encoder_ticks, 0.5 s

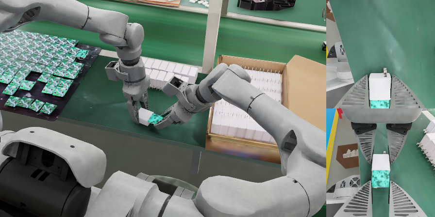R joints -18 -39 -79 -98 38 -45 41, 513 61 29, 5 57 -82, 100 -9 0, 40. L joints -26 30 136 -92 127 -31 45, 521 142 21, -1 -9 -100, 100 -9 0, 53. Camera -192 -234 949, 62 25 -75, 38 -93 0
1840,1604,1148,937,2482,1540,2516,40,1750,2387,3591,1005,3496,1691,2557,53

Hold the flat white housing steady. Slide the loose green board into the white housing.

1843,1624,1148,950,2484,1531,2509,36,1750,2387,3591,1004,3496,1691,2557,47
